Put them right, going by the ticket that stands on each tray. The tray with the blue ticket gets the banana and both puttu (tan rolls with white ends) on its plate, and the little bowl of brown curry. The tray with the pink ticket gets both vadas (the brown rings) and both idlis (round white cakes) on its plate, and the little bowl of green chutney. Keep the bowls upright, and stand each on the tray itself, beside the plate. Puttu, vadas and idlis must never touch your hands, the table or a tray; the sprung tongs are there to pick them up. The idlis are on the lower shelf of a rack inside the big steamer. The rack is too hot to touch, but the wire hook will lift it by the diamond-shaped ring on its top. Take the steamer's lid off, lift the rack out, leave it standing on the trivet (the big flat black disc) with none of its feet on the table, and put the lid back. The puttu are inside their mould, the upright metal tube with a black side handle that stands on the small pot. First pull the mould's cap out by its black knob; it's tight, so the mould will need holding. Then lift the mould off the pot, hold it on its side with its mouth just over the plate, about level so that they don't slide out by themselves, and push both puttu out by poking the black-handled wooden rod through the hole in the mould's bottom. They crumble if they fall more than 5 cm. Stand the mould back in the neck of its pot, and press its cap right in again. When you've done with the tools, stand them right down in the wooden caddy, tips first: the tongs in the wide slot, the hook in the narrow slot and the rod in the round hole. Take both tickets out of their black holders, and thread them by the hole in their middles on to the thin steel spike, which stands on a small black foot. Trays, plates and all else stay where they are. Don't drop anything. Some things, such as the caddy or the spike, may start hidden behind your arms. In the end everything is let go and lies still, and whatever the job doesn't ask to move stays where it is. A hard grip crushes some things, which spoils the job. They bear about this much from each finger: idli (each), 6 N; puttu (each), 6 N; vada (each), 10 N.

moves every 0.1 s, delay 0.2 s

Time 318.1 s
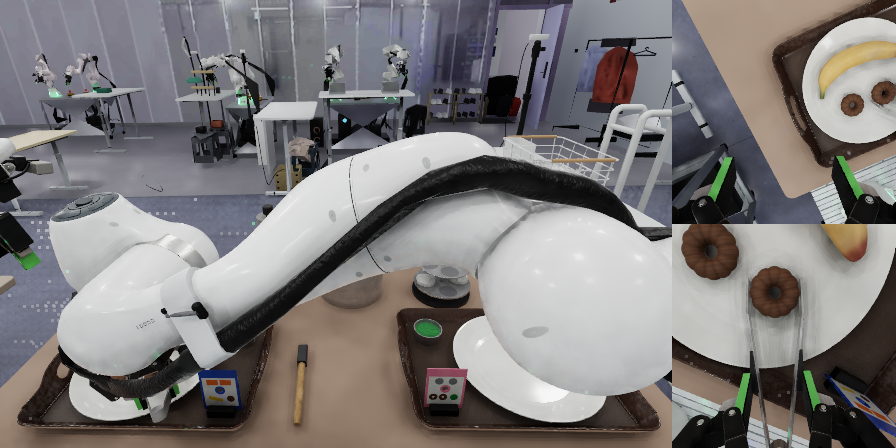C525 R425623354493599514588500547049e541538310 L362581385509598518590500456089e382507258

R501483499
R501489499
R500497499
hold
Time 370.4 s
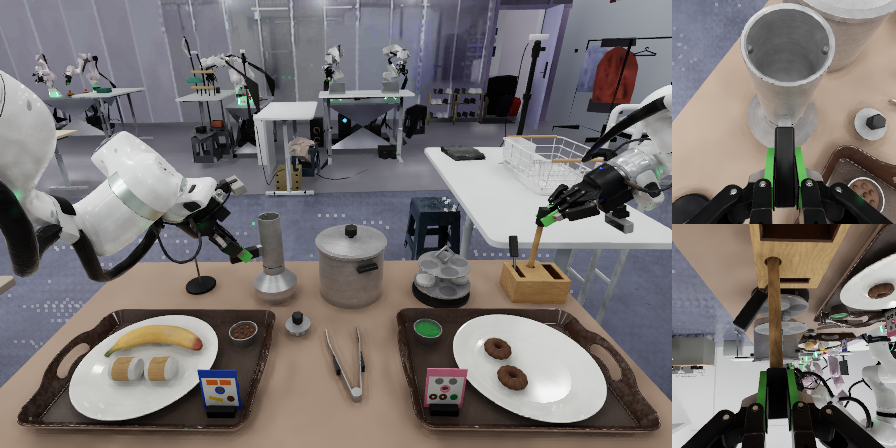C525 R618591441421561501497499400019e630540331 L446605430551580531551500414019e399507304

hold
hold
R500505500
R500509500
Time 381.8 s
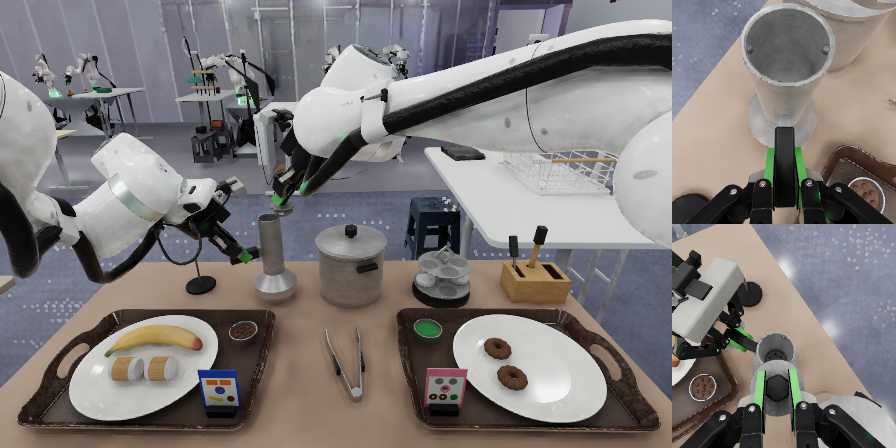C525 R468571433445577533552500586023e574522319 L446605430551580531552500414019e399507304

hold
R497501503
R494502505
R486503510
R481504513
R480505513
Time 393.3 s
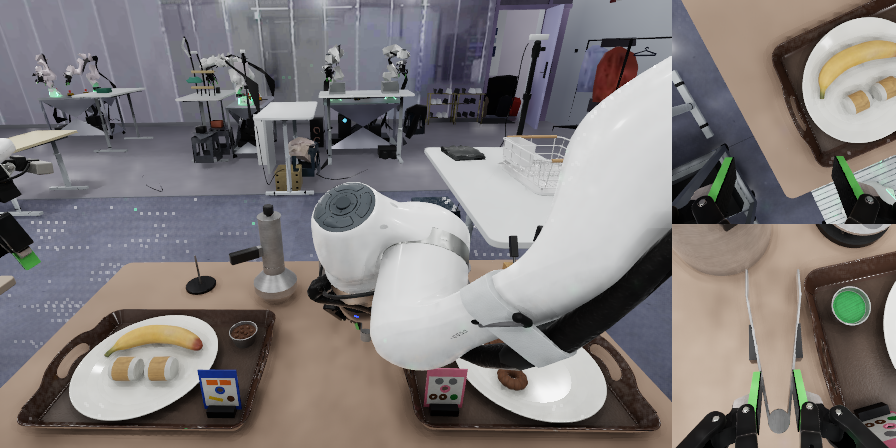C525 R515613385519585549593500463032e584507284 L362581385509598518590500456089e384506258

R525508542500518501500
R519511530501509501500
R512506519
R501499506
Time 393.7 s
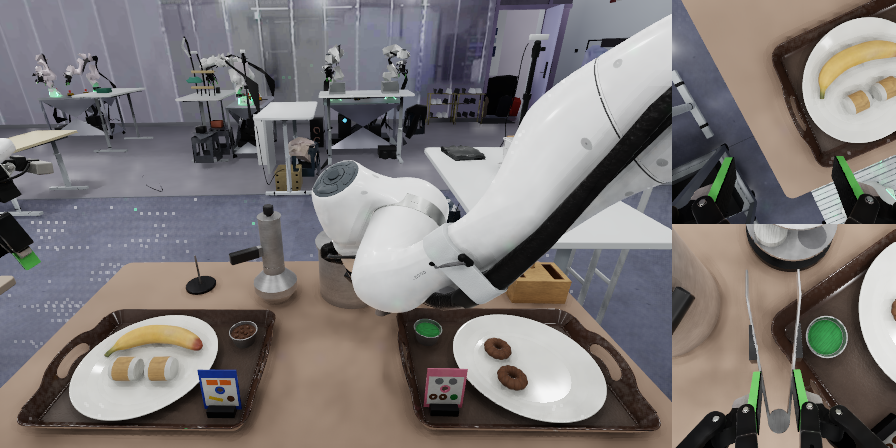C525 R527617402532586540578500438032e581509295 L362581385509598518590500456089e384506258

R500497502
R499498501
R499498500
R499498500
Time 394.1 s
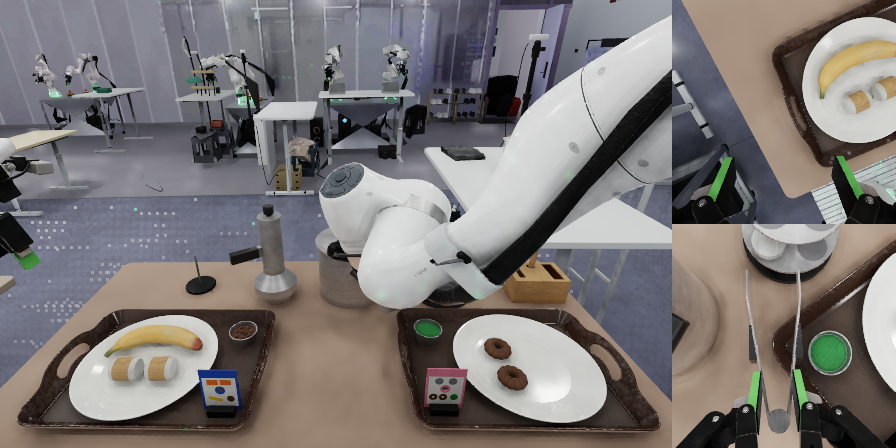C525 R527617403532586541579500438032e581510297 L362581385509598518590500456089e384506258

R500498500
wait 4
R503502504
R505503508499500499500
R509506516
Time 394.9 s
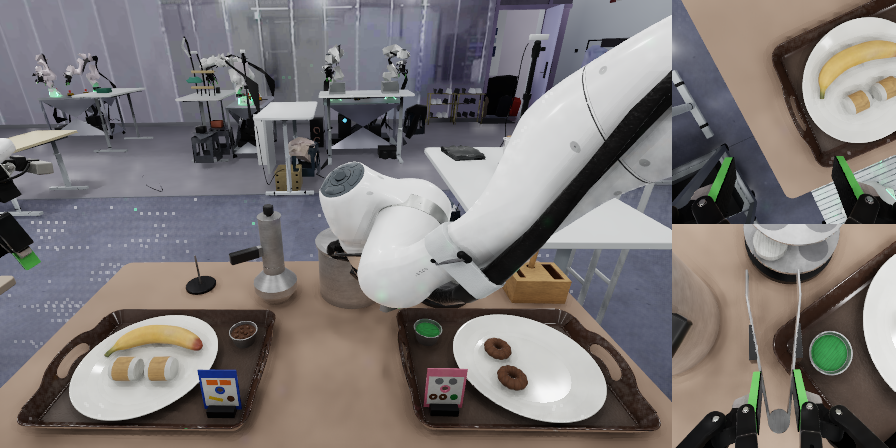C525 R527616403532585541579500438032e581510298 L362581385509598518590500456089e384506258

R511506521
R513505521
R512503519
R508503514
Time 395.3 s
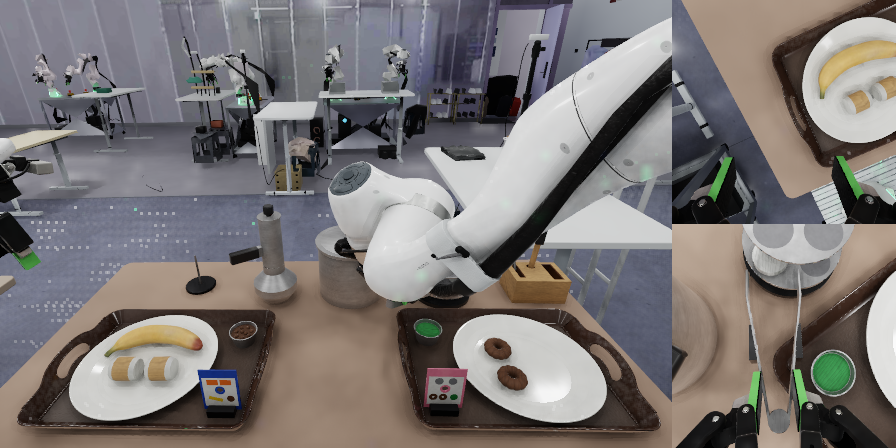C525 R532619410533586540579499438032e581511301 L362581385509598518590500456089e384506258

R507504513
R505504509
R503503507
R500501504500501500494
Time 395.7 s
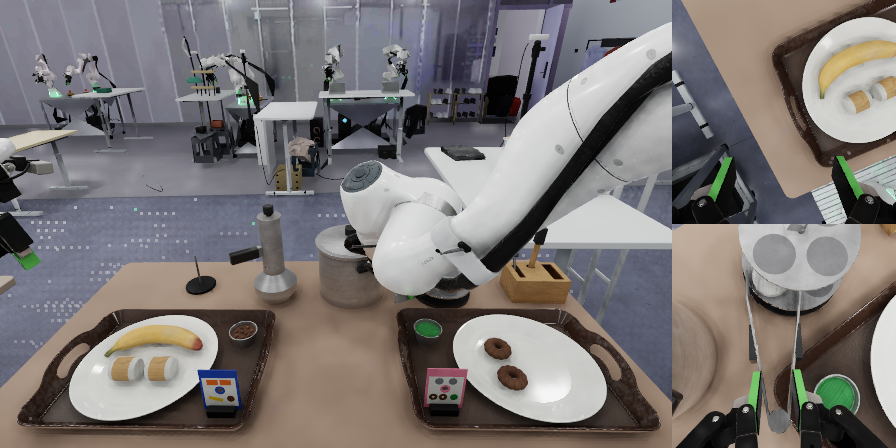C525 R536620415533586540579499438032e581512304 L362581385509598518590500456089e384506258

R499501502500501500494
R500501501500500500495
hold
hold
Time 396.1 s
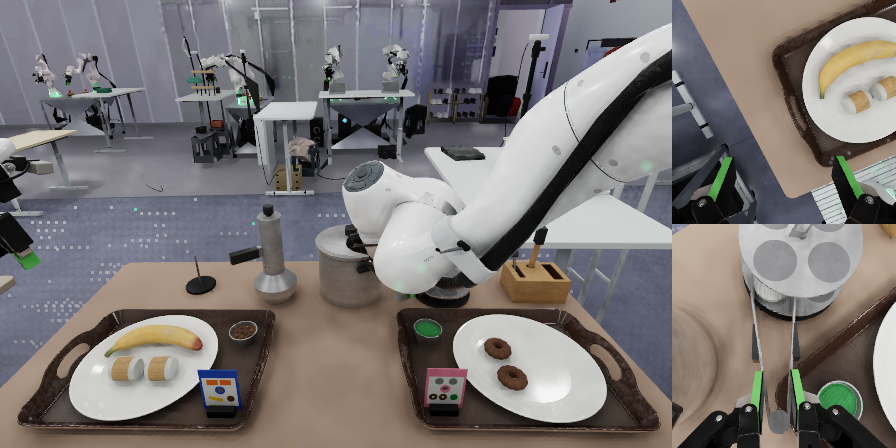C525 R536620416533586540578499438028e581513305 L362581385509598518590500456089e384506258

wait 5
R499498499
R498496499
R494494493
R491493488
R489494482
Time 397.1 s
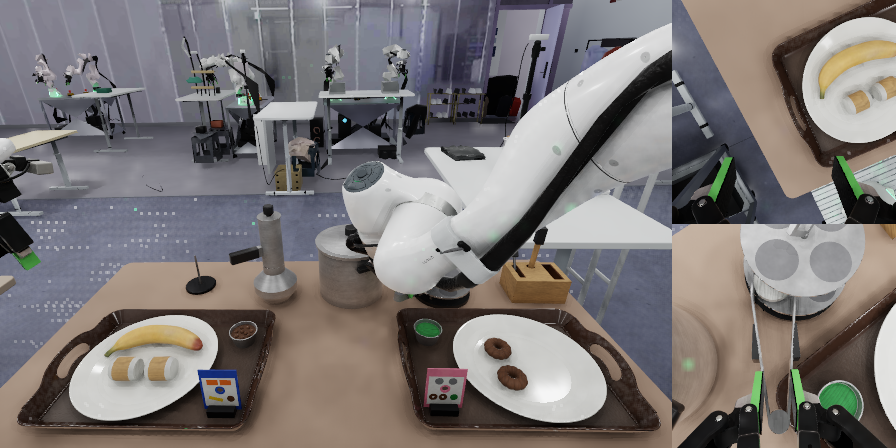C525 R535620415532586540579499438028e581512304 L362581385509598518590500456089e384506258

R489496483
R493498488
R494496491
R495495492
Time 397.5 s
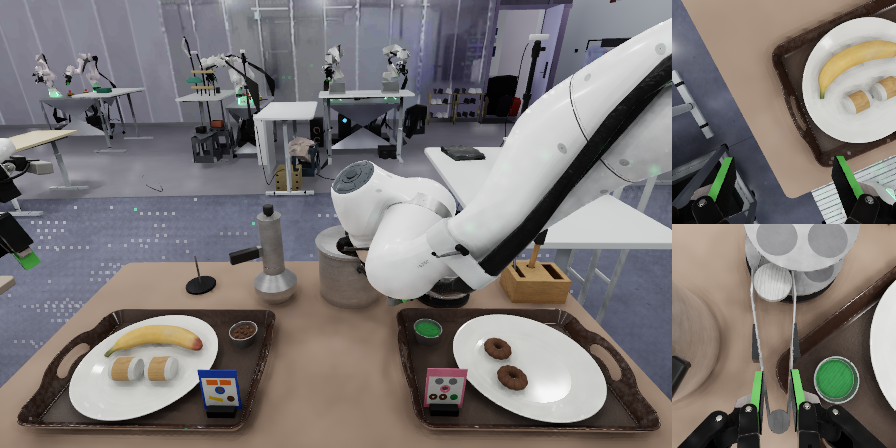C525 R530618409532586540579499438028e581511301 L362581385509598518590500456089e384506258

R495494491
R496495491
R497496494
R496495493
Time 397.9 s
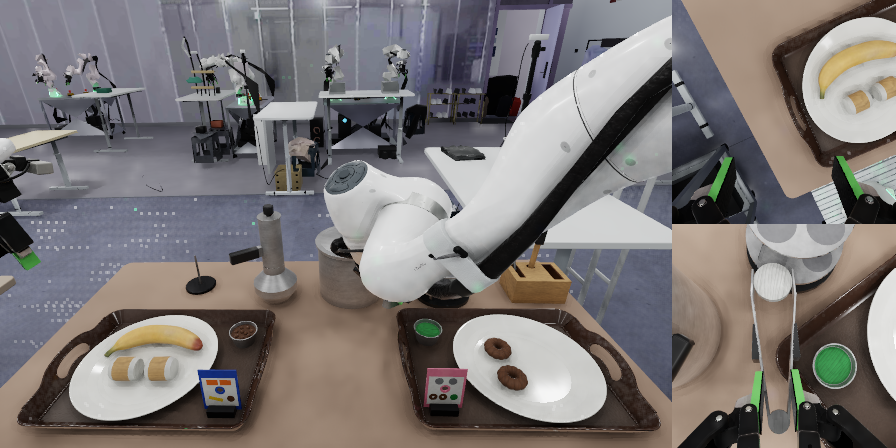C525 R529617406532586540579499438028e580511299 L362581385509598518590500456089e384506258

R496494492
R498495495
R500497498
hold
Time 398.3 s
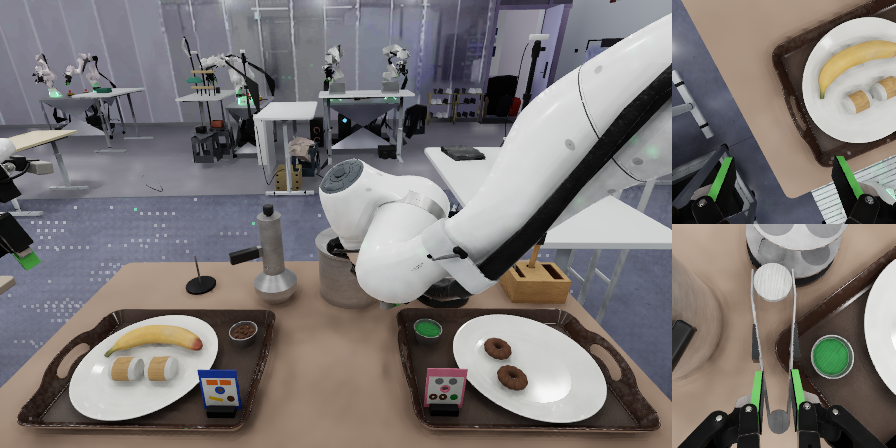C525 R527615404532586540579499438028e580510298 L362581385509598518590500456089e384506258

hold
hold
hold
hold
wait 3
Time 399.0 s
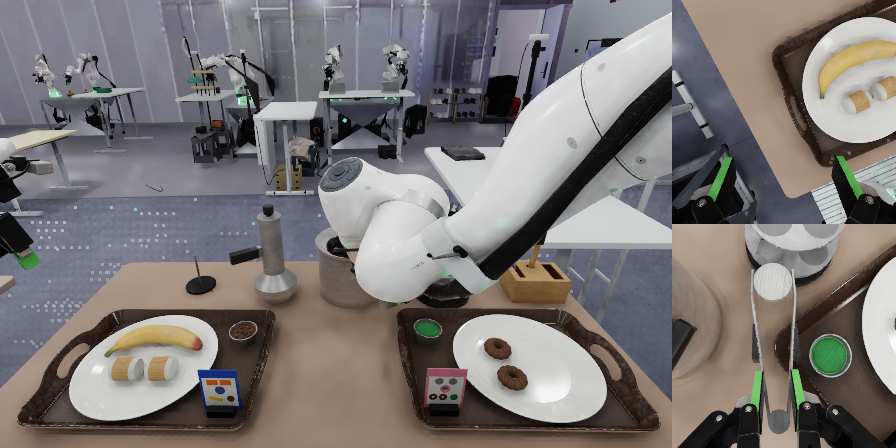C525 R527615404533586540579499438028e581510297 L362581385509598518590500456089e384506258

R502498493
R505497486
R512493468500501500500
R518491455
R524490445500502500500
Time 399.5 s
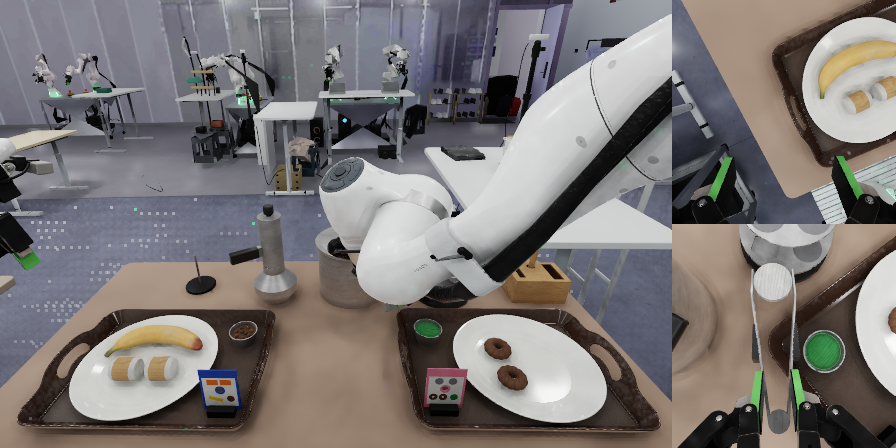C525 R529614399533586539578498438028e583508291 L362581385509598518590500456089e384506258

R527491444
R531493447
R534494449500501501500
R540497455
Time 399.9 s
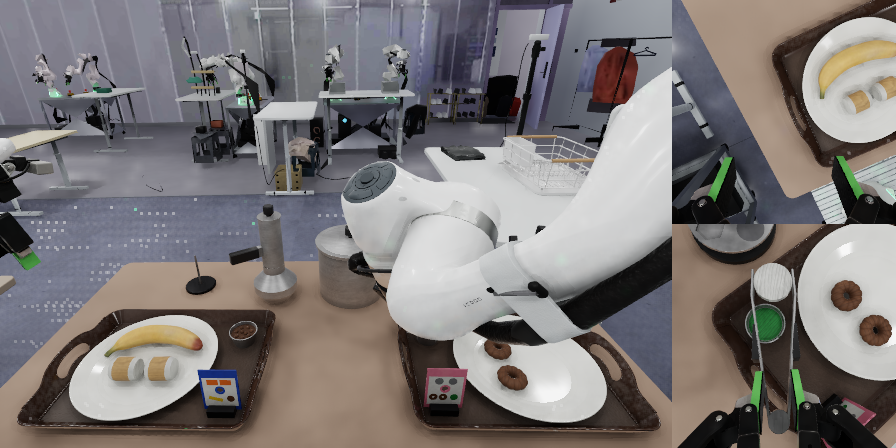C525 R539610376534586539577498436028e591506270 L362581385509598518590500456089e384506258

R543500460500502501500
R548506473
R549509483500501500500
R546515501500501501500
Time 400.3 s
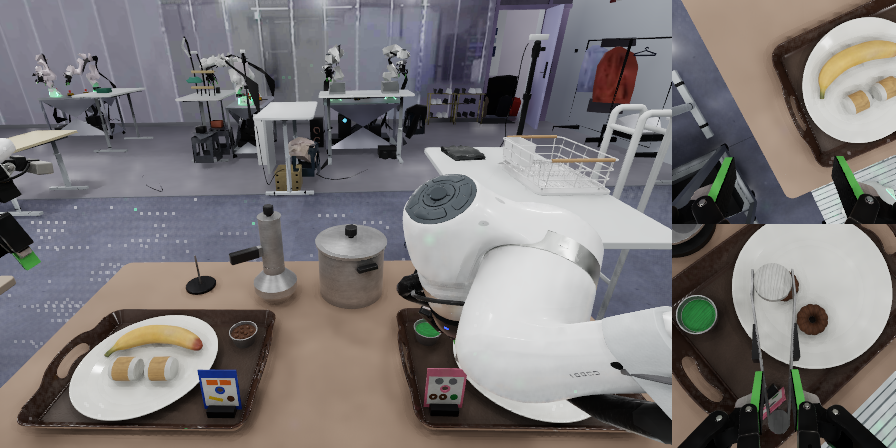C525 R557610360535586538575498434028e600509249 L362581385509598518590500456089e384506258

R542519513501501501500
R529524517
R519526514
R506522507
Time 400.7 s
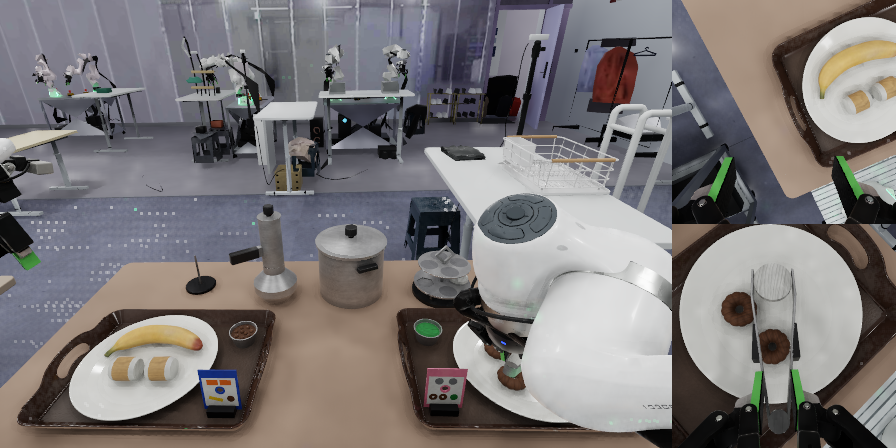C525 R574617362535586537574499433028e602511243 L362581385509598518590500456089e384506258

R502517503
R499509500
R500505500
R501502501501501500504
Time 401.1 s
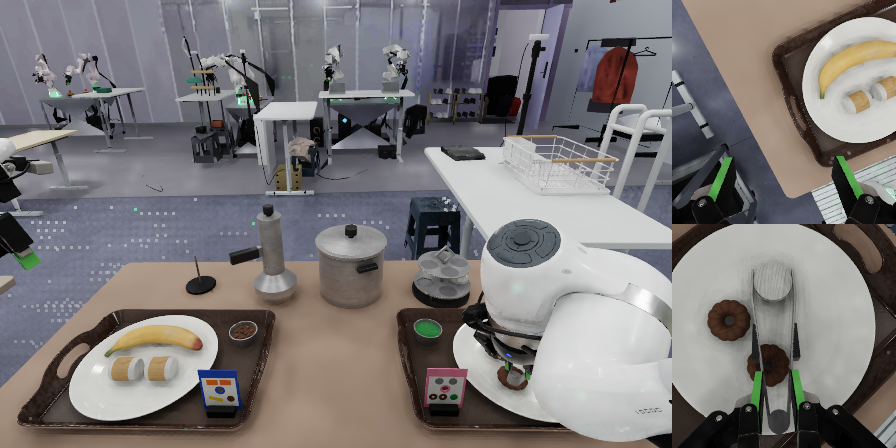C525 R575624364535586537574499433028e599509248 L362581385509598518590500456089e384506258

R500502501
hold
Re504499503
Re504499503
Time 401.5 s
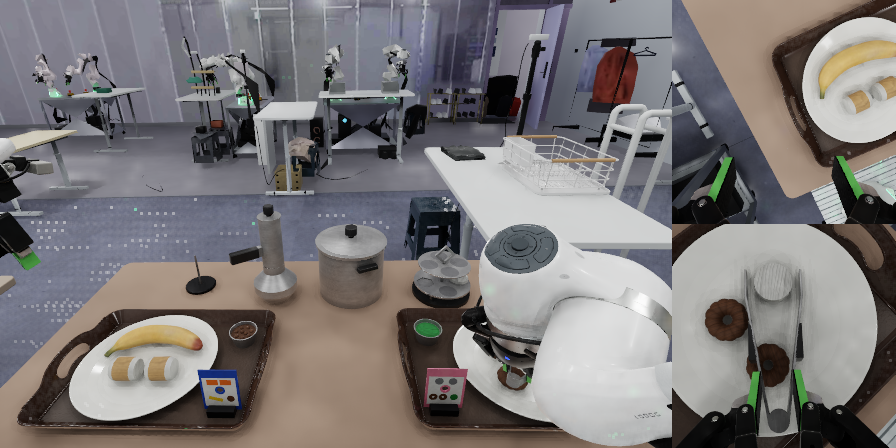C525 R575625364535586537574499432033e599508248 L362581385509598518590500456089e384506258

hold
hold
hold
hold
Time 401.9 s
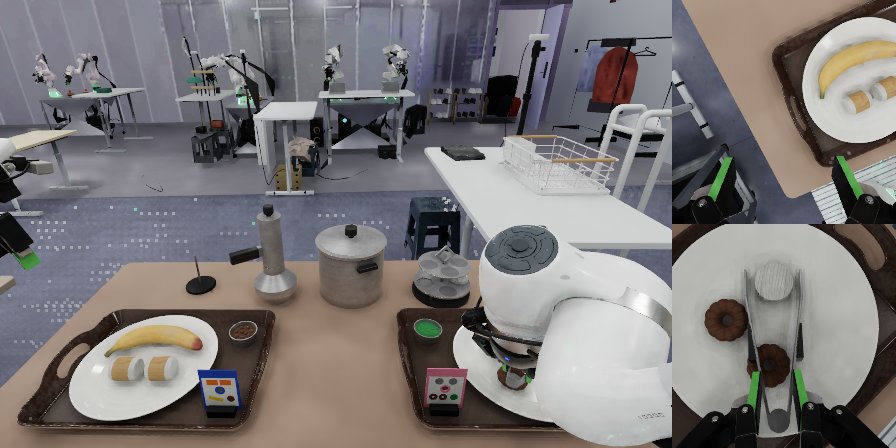C525 R575624364535586537574499432033e600509248 L362581385509598518590500456089e384506258

R499497498
R498494497
R496483494
R494475492
R500464500
R506461509
R517463526499496500500
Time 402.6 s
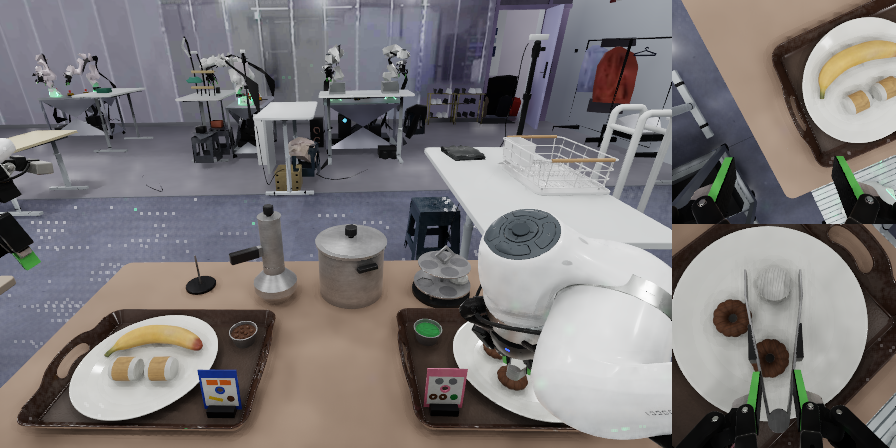C525 R574615362535585538574500432033e603510244 L362581385509598518590500456089e384506258

R522469534499492500500
R526480538499482500500
R524488537499474501500
R521496533499470502500
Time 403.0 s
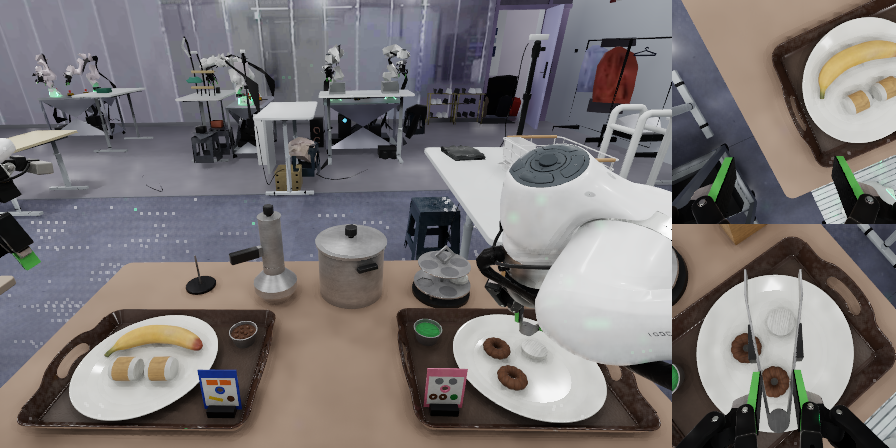C525 R582601375531586541582498443033e606511243 L362581385509598518590500456089e384506258

R520500531498468501500
R517505530498468501500
R517507530499468501500
R516511528499469502500
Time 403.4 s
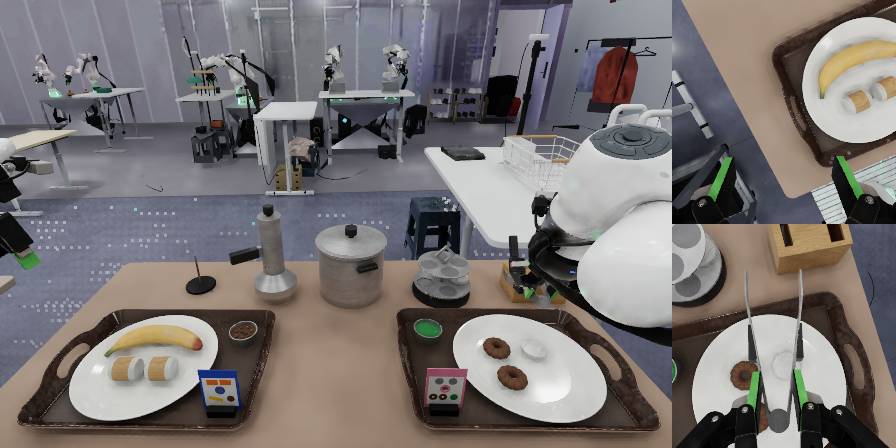C525 R591601388509587549599498485033e613510250 L362581385509598518590500456089e384506258

R514513526499470502500
R513517525499471501500
R512519524499471501500
R511521521499473501500
